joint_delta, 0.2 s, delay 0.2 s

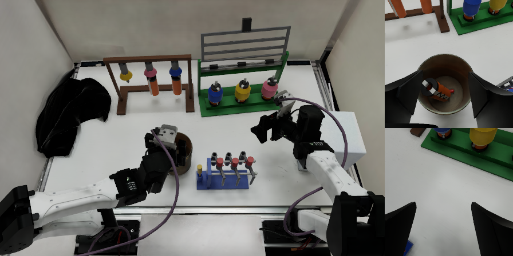R joints 1 67 33 6 -33 -8, 331 -215 149, 74 55 -38, 55 -83 -12, 78. L joints -64 58 30 9 -48 -15, 239 90 190, 95 -24 -21, -24 -97 1, 68. Camera -178 14 954, 52 1 -85, 0 -100 -2

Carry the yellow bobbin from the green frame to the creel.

R550680496811607553506 L500500500500500500501
